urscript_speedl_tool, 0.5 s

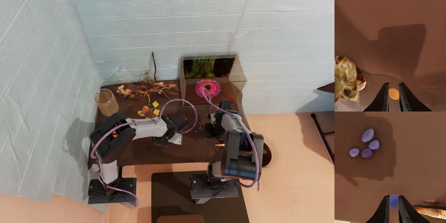R 205 879 395, -15 98 14, 99 15 2, 9. L -46 892 393, -18 93 31, -14 29 -95, 10. Camera 930, -1 85 52, 100 2 0

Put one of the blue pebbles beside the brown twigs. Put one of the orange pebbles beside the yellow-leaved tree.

speedl(in_tool([0.000, 0.000, 0.000, 0.00, -0.01, 0.00]), a=5) # right
rq_move(247) # right
speedl(in_tool([0.082, -0.126, 0.039, -0.28, 0.00, -0.09]), a=5) # left
rq_move(254) # left
